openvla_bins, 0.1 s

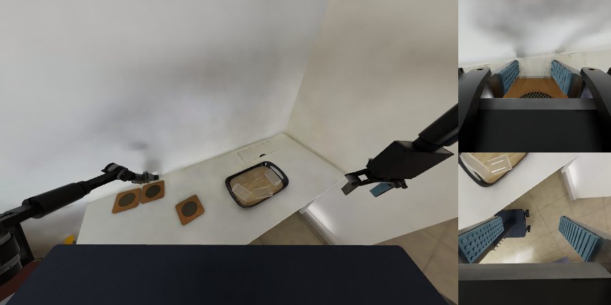R 433 137 430, -3 73 68, 100 6 -2, 84. L -585 211 979, -19 27 95, 94 -23 25, 55. Base. Camera 844, 0 -74 -68

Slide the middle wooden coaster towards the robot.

128 128 128 128 128 128 255 129 131 129 128 127 127 163 128 128 128
